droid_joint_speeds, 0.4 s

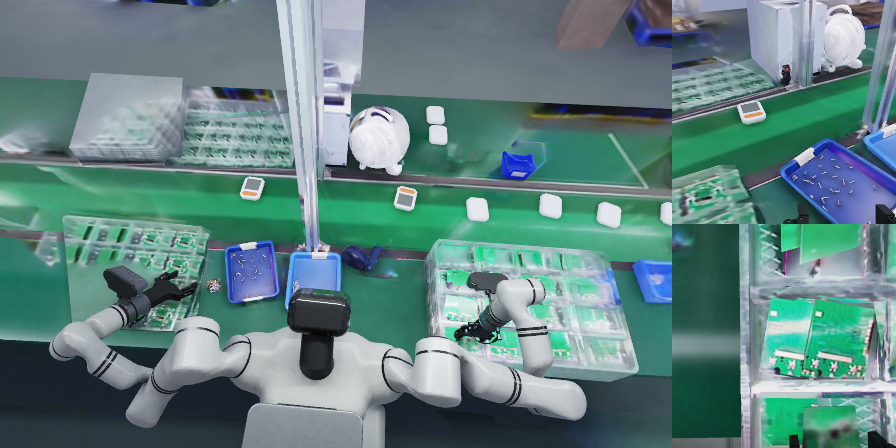R joints -5 67 -77 -110 -104 -106 189, 178 -412 130, 0 5 -100, 4 -100 -5, 62. L joints 14 -102 19 101 94 113 -120, 240 404 215, 74 -35 -58, -43 -90 0, 62. Camera -197 -40 1251, 54 3 -84, 8 -100 2

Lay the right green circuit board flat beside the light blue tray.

[0.01, 0.03, -0.05, 0.03, -0.05, 0.03, -0.02, 0.00, 0.00, 0.00, 0.00, 0.00, 0.00, 0.00, 0.00, 0.00]
